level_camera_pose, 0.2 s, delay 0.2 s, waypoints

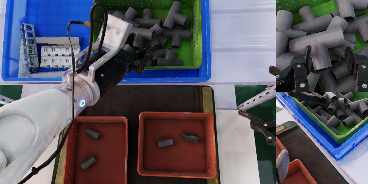R 184 405 114, -68 48 55, 63 0 78, 93. L -26 514 276, 40 58 71, 87 -1 -49, 42. Camera 896, -6 96 27, 100 6 0
R546601278432548555563500578093 L494628319540558571587499451042

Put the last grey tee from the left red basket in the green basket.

R546601279432549555564501577094 L484618309539559571588500452043
